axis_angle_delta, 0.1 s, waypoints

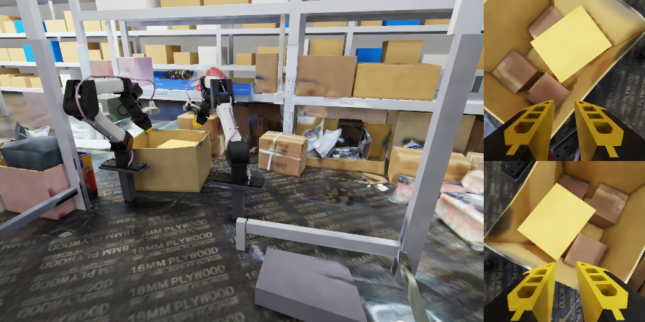R 328 61 305, -33 38 -86, 79 62 -3, 28. L 153 229 312, 33 -30 -89, -62 -78 4, 28. Camera -907 -541 665, 89 25 -38, 28 -96 0

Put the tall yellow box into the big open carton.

right position: -0.7 0.0 0.7; rotation: 0.09 0.99 0.12 2.1; gripper: 2.8
left position: 0.9 -0.2 0.8; rotation: -0.30 -0.94 0.17 3.1; gripper: 2.8
